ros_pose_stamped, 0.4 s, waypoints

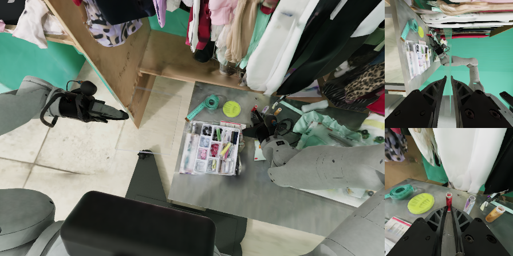R 474 -187 20, 81 33 -48, 37 -93 0, 10. L 291 194 201, 3 -100 -7, 0 -7 100, 14. Camera 105 -40 767, 32 7 -94, 23 -97 0
right_pose: {position: {x: 0.4742, y: -0.1874, z: 0.0204}, orientation: {x: -0.845, y: -0.165, z: -0.499, w: 0.095}}
right_gripper: {position: 0.0104}
left_pose: {position: {x: 0.2907, y: 0.1936, z: 0.2009}, orientation: {x: 0.731, y: 0.011, z: 0.011, w: 0.682}}
left_gripper: {position: 0.0144}

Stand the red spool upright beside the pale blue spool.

right_pose: {position: {x: 0.4745, y: -0.1878, z: 0.0145}, orientation: {x: -0.847, y: -0.166, z: -0.496, w: 0.093}}
right_gripper: {position: 0.0060}
left_pose: {position: {x: 0.2906, y: 0.1934, z: 0.2008}, orientation: {x: 0.731, y: 0.011, z: 0.011, w: 0.682}}
left_gripper: {position: 0.0000}
